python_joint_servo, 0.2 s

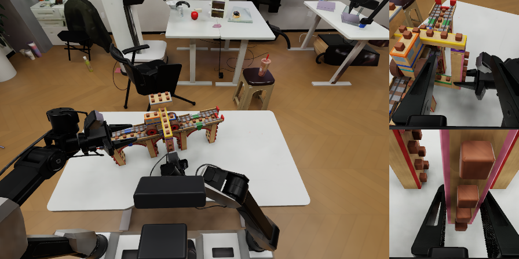R joints 61 126 -51 -48 -44 18, 334 28 86, 93 23 -27, 24 -97 0, 32. L joints -10 82 -72 14 -51 21, 281 139 336, 41 -88 -22, -91 -42 -2, 56. Camera -86 -54 804, 62 -4 -78, -4 -100 1
right.servo_j([1.065, 2.192, -0.894, -0.841, -0.771, 0.319])
right.gripper.move(0.032)
left.servo_j([-0.177, 1.436, -1.256, 0.247, -0.890, 0.360])
left.gripper.move(0.056)

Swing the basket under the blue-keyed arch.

right.servo_j([1.074, 2.197, -0.905, -0.829, -0.771, 0.319])
right.gripper.move(0.029)
